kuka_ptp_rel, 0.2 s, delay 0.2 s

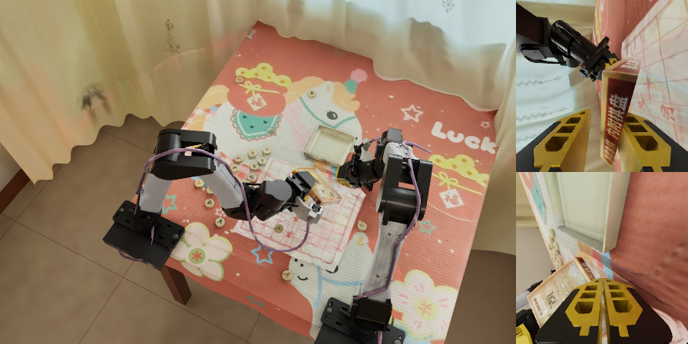R joints 13 129 84 -43 -45 4, 372 -104 20, -13 70 -70, 11 -70 -71, 0. L joints -65 111 40 51 -37 77, 279 -51 96, 86 -43 -27, -25 11 -96, 29. Camera -367 -210 1223, 46 23 -85, 44 -90 0

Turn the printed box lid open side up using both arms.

L: PTP_REL {A1 0.17, A2 -0.15, A3 0.02, A4 -0.14, A5 0.07, A6 -0.12}
L: GRIP(29.2)
